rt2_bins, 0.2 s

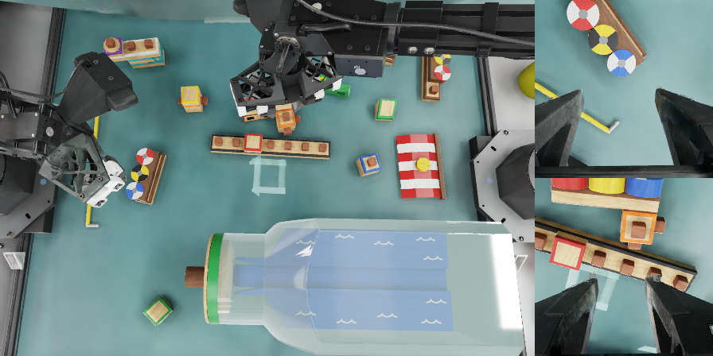R 105 -24 118, -2 1 -100, 30 -95 -1, 32. L 0 237 141, 0 -17 -99, -73 -67 11, 49. Camera -126 4 667, 21 -1 -98, 1 -100 1

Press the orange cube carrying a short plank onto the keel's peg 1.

0 130 126 117 127 127 117 135 128 128 128 128 128 128 62
